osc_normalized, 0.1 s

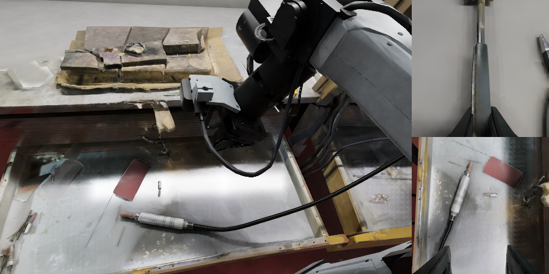R 274 -88 302, 2 51 -86, 100 -1 1, 44. L 514 472 246, 67 10 -74, 17 -99 2, 13. Camera 57 -2 622, 55 -20 -81, -20 -97 10

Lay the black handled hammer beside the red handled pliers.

[0.000, 0.000, 0.000, 0.000, 0.000, 0.000, 0.09, 0.008, 0.010, -0.013, -0.001, -0.002, 0.008, 1.00]
